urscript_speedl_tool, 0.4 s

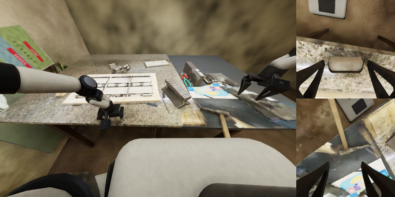R 478 273 286, -9 99 -13, -82 0 57, 64. L -206 443 265, 0 100 0, -99 0 -14, 88. Base. Camera 468, 0 72 70, 100 0 0

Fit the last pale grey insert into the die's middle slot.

speedl(in_tool([0.000, 0.000, 0.000, 0.00, 0.00, 0.00]), a=5) # right
rq_move(70) # right
speedl(in_tool([-0.006, -0.001, 0.004, 0.00, -0.02, 0.01]), a=5) # left
rq_move(97) # left
set_base([0.000, 0.000, 0.000])
